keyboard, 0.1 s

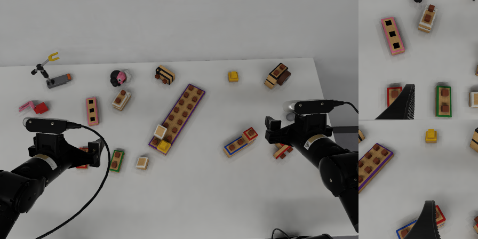R 251 625 296, -15 66 74, 99 8 12, 68. L -224 625 242, 19 71 67, 98 -12 -15, 95. Camera 853, 0 90 43, 100 -1 0

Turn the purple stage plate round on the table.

R> a4 f3 w14 k2 x9 L> d11 f2 w11 k2 e1 j1 x1
